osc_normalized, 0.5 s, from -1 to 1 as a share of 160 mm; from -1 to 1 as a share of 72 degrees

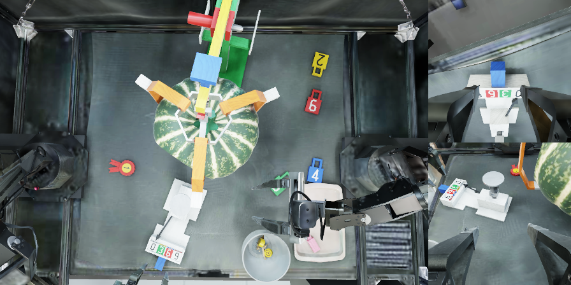R -83 -102 187, 1 90 -44, 100 -1 0, 61. L -283 155 65, 34 -12 -93, 36 93 1, 51. Camera 0 -2 853, 9 0 -100, 1 -100 0

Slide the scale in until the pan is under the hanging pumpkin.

[0.000, 0.000, 0.000, 0.000, 0.000, 0.000, -1.00, 0.042, -0.016, -0.147, 0.000, -0.002, 0.006, -0.59]
